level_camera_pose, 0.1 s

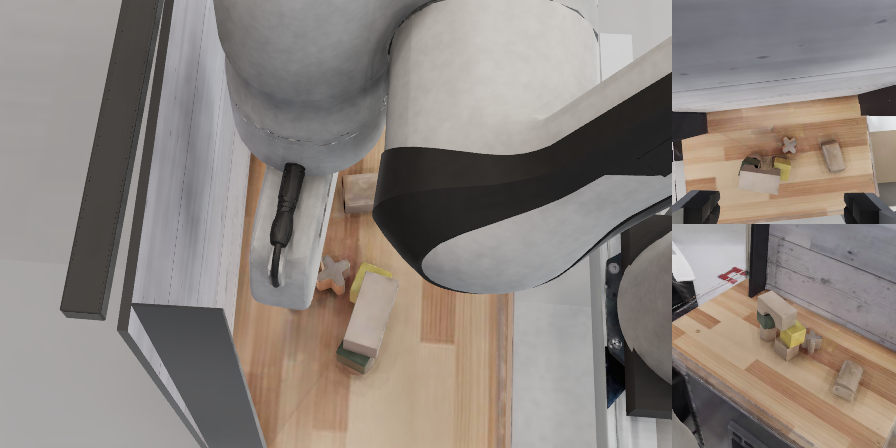R -16 603 281, -1 100 3, 18 -3 98, 69. Camera 833, 0 92 38, 100 0 0
R496651320499600503518497598069

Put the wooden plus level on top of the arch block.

R496657321499600503521497598062
